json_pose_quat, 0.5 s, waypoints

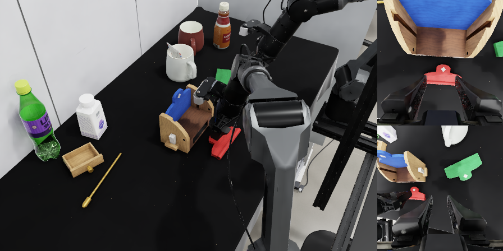R 250 -195 130, 38 24 -89, -3 -96 -27, 32. L 258 -16 65, 25 -2 -97, 2 -100 2, 62. Camera -2 635 787, 33 -61 -72, -88 -48 0
{"right": {"position": [0.250, -0.195, 0.130], "rotation": [0.131, -0.972, 0.040, -0.190], "gripper": 0.032}, "left": {"position": [0.258, -0.016, 0.065], "rotation": [0.010, 0.992, 0.012, 0.125], "gripper": 0.062}}

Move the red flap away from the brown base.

{"right": {"position": [0.249, -0.201, 0.140], "rotation": [0.082, -0.951, -0.113, -0.274]}, "left": {"position": [0.257, -0.022, 0.060], "rotation": [0.002, 0.989, -0.025, 0.147]}}
